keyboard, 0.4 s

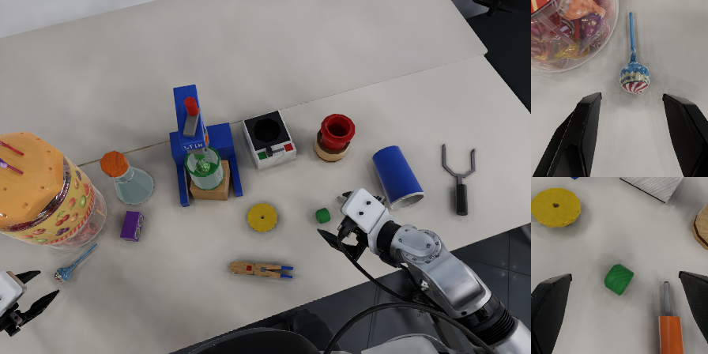R 126 618 194, -60 60 53, 61 -9 78, 76. L -384 641 74, 39 69 61, 73 17 -66, 42. Camera 680, 0 92 40, 100 0 0

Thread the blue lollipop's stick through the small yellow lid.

R> a74 f8 w5 k4 q16 l3
